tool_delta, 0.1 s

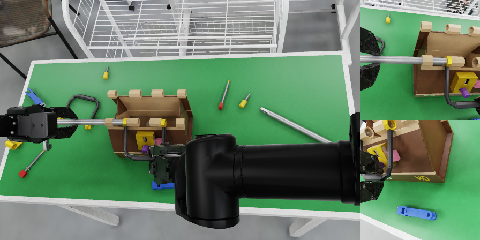R -192 758 252, -48 80 35, -4 38 -92, 11. L -393 728 349, 30 87 39, -5 43 -90, 14. Camera 915, -15 90 41, 99 16 0

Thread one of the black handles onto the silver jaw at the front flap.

R500500500500500500489 L502500500500500500486
